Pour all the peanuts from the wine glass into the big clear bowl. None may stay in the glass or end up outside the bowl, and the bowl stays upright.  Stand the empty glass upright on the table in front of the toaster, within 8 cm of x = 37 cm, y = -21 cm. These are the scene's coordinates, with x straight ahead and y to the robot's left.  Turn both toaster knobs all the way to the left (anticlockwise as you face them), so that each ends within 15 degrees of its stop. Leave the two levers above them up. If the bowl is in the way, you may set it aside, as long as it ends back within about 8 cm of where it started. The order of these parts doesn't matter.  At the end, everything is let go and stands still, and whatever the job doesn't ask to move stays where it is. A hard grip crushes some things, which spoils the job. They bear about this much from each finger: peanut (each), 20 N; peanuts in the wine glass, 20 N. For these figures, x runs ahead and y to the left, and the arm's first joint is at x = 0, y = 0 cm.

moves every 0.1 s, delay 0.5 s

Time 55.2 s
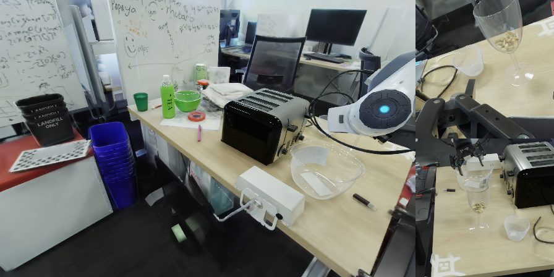C532 R630576395553544572564535432088e632445298

R505507500496494493500
R502507497497496496500
R502507496497497497500
R502507496497497498500
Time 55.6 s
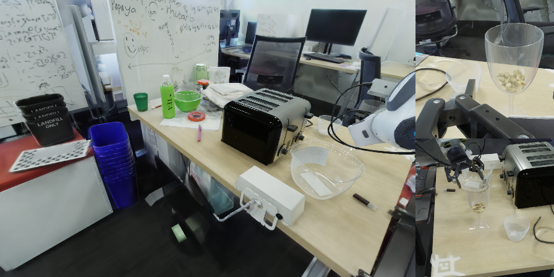C532 R646576406545531583586509450088e636447307

R502507496497498499500
R503507495497498499500
R504506496
R503504496
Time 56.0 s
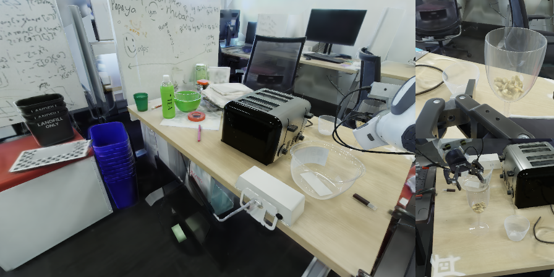C532 R648576408543530585589502454088e637448309

R501502498
hold
hold
hold
